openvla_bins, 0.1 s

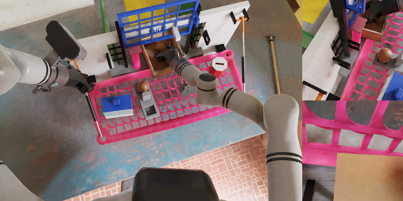R 42 -202 931, -37 -52 77, -89 44 -13, 44. L -189 -57 692, 24 2 97, 64 74 -17, 32. Camera 992, 0 -29 -96

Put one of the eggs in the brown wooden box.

127 127 129 128 128 128 148 128 128 128 128 128 128 128
